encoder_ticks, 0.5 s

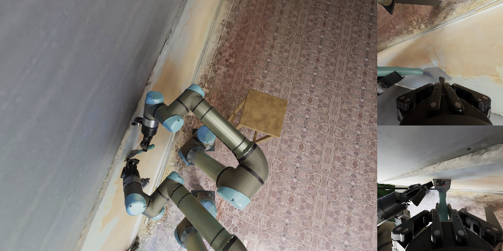R joints 48 -127 122 -70 -53 149, 326 -110 382, 25 58 -77, -17 -76 -63, 27. L joints 49 -107 133 -160 -101 -12, 420 -39 356, 40 -58 -71, 60 75 -28, 0. Camera 100 1 1302, 1 -25 -97, -100 -3 0
2590,601,3434,1250,1442,3740,27,2610,827,3557,227,898,1912,0

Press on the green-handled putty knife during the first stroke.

2590,601,3434,1249,1443,3740,0,2604,824,3568,218,902,1908,0
